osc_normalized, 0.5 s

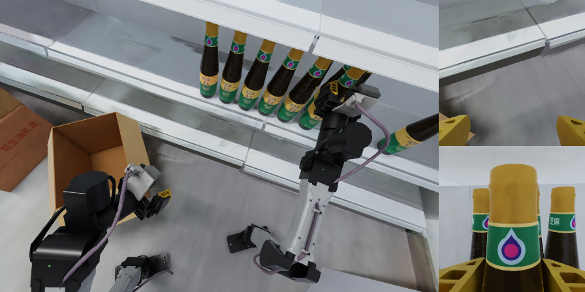R 331 -452 594, 81 -49 32, -52 -85 0, 41. L 223 82 393, 49 -65 -58, -80 -60 1, 65. Camera 65 -6 905, 43 -20 -88, -23 -97 11

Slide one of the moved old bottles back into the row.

[-0.004, 0.002, 0.000, 0.000, 0.000, 0.000, 1.00, 0.000, 0.000, 0.000, 0.000, 0.000, 0.000, -0.41]
